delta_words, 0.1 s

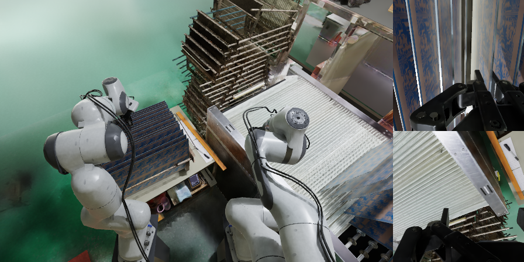R 298 796 537, 0 90 45, -100 -1 1, 87. L -384 996 729, 3 100 -1, -47 2 88, 13. Camera 1362, 0 82 57, 100 0 0

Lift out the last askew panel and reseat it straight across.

R open 1 L left 1 up 25 away 1 tipaway 0 close 1
